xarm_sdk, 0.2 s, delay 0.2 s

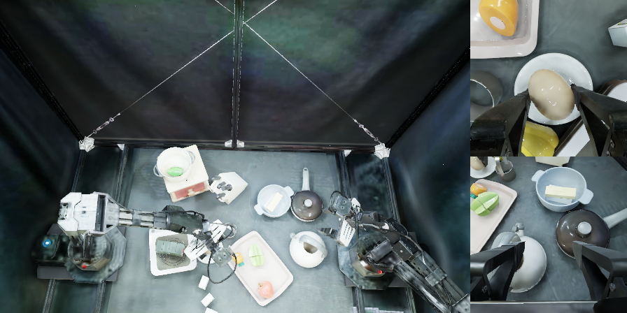R 99 -297 137, 26 66 -70, 91 -42 -6, 59. L 19 74 34, -14 -16 -98, -71 70 -1, 43. Camera -222 1 1247, 44 0 -90, 2 -100 2
right.set_servo_cartesian([98.7, -297.4, 136.5, -174.9, -45.0, 61.7])
right.set_gripper_position(850)
left.set_servo_cartesian([19.1, 73.5, 33.5, -179.1, -12.5, -135.0])
left.set_gripper_position(610)

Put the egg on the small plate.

right.set_servo_cartesian([98.6, -297.2, 136.7, -174.9, -45.0, 61.7])
left.set_servo_cartesian([23.4, 81.1, 24.0, -180.3, -11.5, -134.3])
left.set_gripper_position(0)
